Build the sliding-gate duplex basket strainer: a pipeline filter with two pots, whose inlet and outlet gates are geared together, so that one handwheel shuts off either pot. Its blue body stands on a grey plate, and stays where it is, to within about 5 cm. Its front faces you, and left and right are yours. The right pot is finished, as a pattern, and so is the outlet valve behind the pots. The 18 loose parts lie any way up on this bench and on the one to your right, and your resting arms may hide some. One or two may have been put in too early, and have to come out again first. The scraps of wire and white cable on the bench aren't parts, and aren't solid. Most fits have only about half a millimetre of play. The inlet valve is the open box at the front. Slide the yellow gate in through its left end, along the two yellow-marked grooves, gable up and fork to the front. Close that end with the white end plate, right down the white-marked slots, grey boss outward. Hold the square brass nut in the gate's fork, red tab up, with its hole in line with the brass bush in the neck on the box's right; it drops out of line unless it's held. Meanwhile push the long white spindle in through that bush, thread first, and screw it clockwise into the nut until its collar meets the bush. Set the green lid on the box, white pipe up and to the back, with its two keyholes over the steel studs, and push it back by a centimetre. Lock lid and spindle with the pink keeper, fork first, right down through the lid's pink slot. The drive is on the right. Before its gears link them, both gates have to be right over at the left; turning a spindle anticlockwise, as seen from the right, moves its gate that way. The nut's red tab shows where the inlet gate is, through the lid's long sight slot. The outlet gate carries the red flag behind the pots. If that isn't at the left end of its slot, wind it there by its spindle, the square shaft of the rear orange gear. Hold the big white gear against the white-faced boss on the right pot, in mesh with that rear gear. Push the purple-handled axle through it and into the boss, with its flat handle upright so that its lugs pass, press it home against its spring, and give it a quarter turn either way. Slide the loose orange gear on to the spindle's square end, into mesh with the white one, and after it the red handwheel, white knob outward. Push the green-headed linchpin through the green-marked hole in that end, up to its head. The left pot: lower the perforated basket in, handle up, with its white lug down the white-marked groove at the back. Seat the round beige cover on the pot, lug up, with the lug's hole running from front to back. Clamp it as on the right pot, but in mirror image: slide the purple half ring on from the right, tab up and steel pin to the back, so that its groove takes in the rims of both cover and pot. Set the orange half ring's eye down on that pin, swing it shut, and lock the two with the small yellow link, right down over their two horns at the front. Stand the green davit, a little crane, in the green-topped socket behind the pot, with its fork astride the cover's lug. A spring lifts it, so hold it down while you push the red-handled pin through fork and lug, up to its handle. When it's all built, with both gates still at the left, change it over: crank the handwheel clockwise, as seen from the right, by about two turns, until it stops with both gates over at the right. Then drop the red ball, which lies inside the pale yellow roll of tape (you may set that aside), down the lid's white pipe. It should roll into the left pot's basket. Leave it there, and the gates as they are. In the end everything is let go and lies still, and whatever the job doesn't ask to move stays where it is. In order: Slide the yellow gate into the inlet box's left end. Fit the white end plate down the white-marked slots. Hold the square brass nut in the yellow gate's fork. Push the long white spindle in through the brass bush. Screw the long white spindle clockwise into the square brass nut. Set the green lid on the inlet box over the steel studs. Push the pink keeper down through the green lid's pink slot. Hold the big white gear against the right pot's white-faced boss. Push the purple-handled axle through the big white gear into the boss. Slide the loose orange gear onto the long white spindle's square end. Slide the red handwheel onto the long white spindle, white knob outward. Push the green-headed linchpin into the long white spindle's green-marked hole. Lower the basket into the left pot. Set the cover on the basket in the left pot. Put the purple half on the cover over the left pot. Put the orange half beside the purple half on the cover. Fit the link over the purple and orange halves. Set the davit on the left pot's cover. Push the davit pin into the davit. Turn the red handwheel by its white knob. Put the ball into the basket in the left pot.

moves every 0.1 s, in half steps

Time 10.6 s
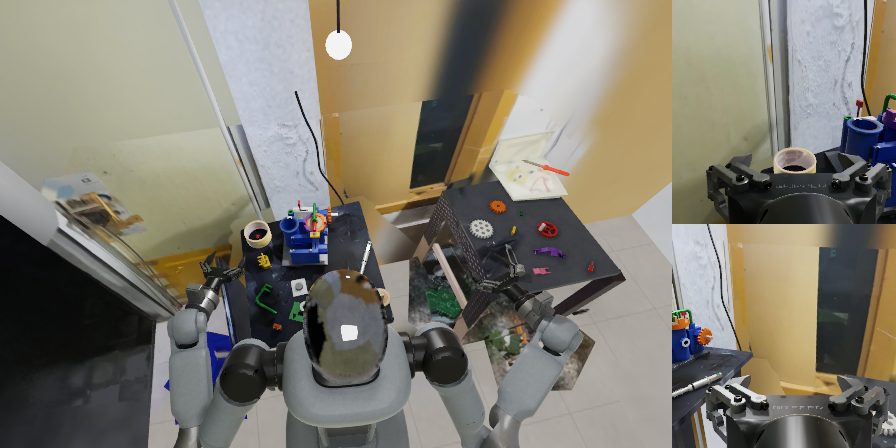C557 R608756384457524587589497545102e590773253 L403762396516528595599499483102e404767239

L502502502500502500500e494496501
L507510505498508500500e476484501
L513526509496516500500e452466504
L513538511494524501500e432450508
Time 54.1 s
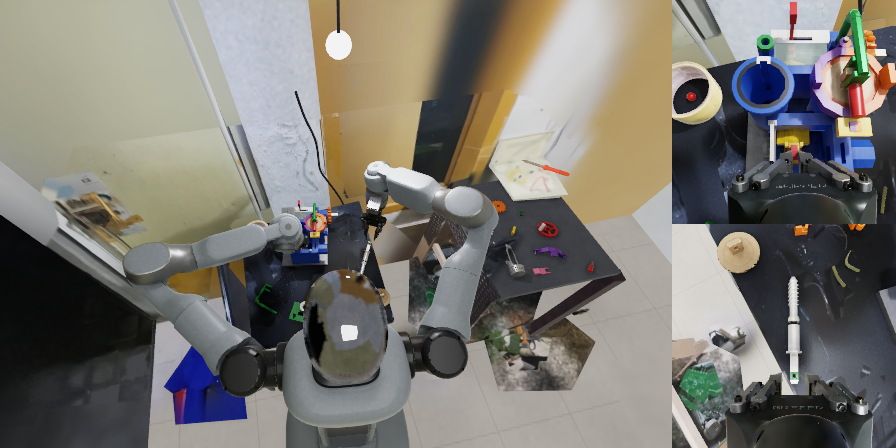C557 R524795424494597478404501529027e582685378 L458783411502593537600497502008e377693345

L502502498
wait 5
R495530494498500502500
R492558487494498505500
R496546486494498503500
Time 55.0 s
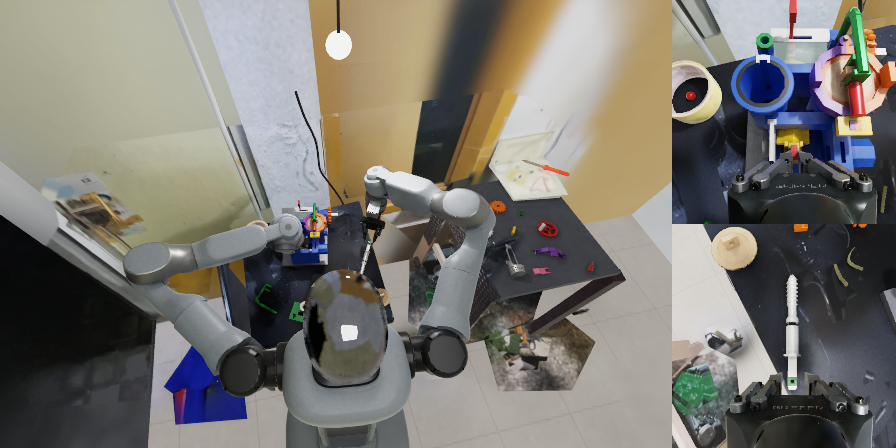C557 R523802422493597476404499528027e582688379 L458783411502593536600497502008e377693345

R499532492
R495532494
R497532490
R499522490e510524501
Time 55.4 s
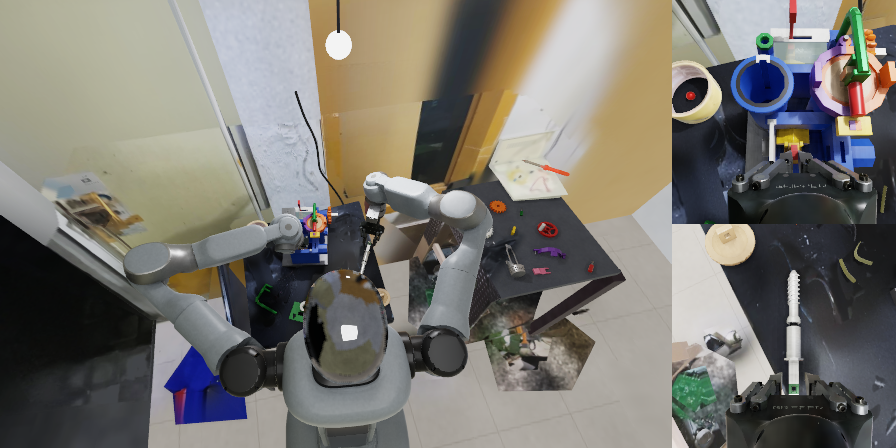C557 R523808421493597476404500528027e582691380 L458783411502593536600497502008e377693345

R498512496e512520501
R497508494
R502504498
R502502498
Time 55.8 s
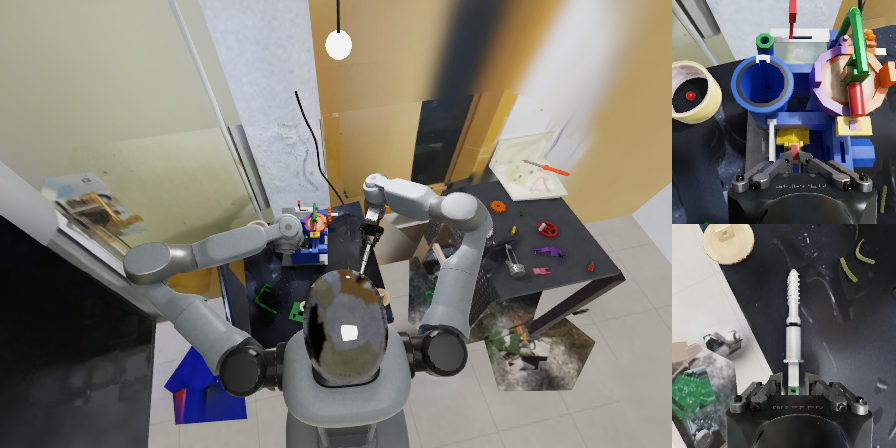C557 R522809421493597476404500528027e582694380 L458783411502593536600497502008e377693345

R500502498500500500474
R500502498500500500474
R500502498500500500484
R500502498500500500490
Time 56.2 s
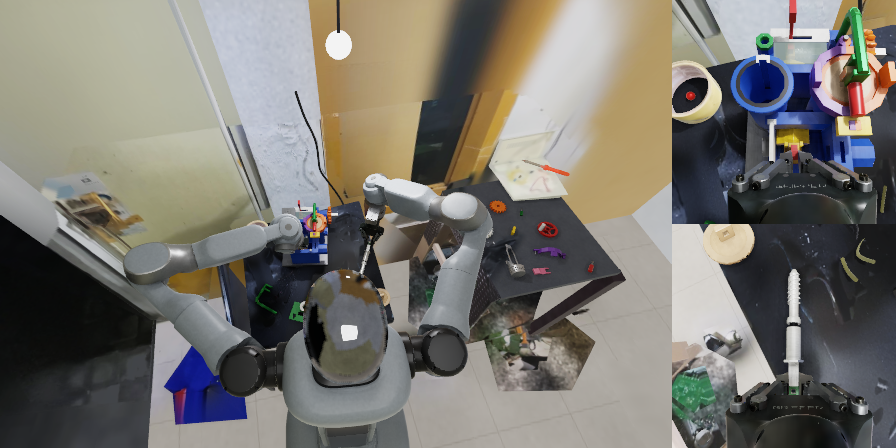C557 R522809421493597476404500528012e583693380 L458783411502593536600497502008e377693345

R500502498500500500490
R500502500500500500490
R500492500
R500484500
R500444500
R500408502
R497432508e515472488
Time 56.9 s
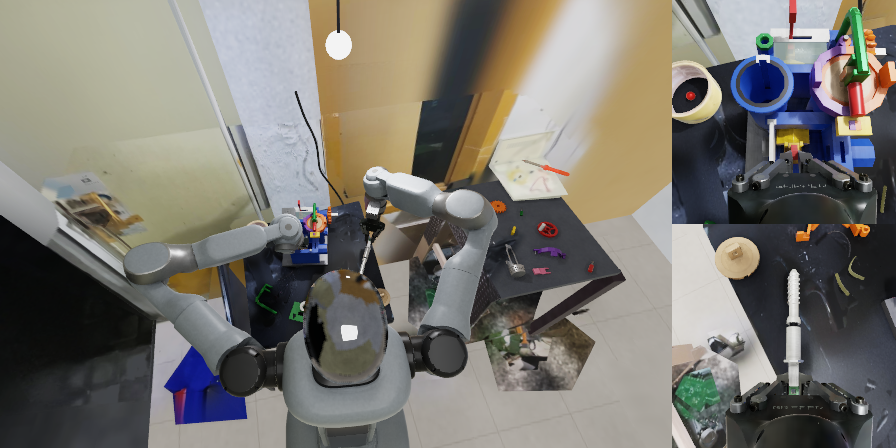C557 R522798420493597476404500528012e584689379 L458783411502593536600497502008e377693345

R499476506
hold
hold
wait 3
R500496500498510500490
